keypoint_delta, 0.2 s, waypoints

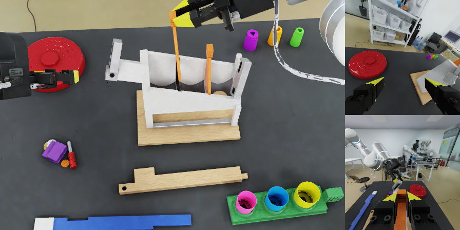R 15 524 531, -91 40 -7, -8 1 100, 17. L -240 658 493, 47 67 58, 88 -38 -27, 85. Camera 842, 0 85 52, 100 0 0

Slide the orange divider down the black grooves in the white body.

R507507500495492515497491484
